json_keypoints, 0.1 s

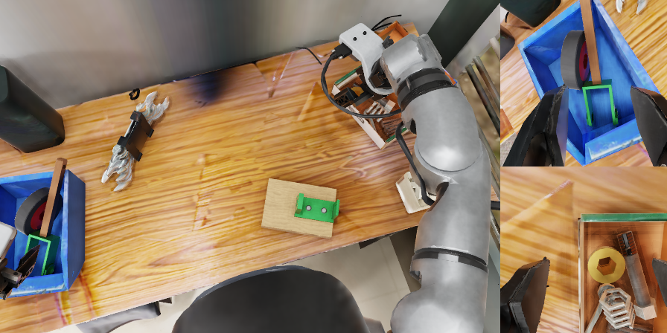R 381 -263 48, 29 12 -95, 33 -94 -2, 77. L 247 305 128, 61 -20 -77, -58 -78 -25, 46. Camera 87 15 698, 30 -8 -95, -27 -96 0
{"right": {"points": [346.2, -277.5, 162.2, 365.1, -217.4, 49.1, 396.9, -309.0, 47.3]}, "left": {"points": [174.6, 329.4, 219.9, 228.1, 279.4, 119.3, 266.4, 330.7, 135.8]}}

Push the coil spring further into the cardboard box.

{"right": {"points": [345.7, -280.0, 156.9, 363.9, -221.2, 43.0, 395.6, -312.8, 42.0]}, "left": {"points": [174.4, 329.4, 219.8, 228.0, 279.5, 119.2, 266.0, 330.5, 135.7]}}
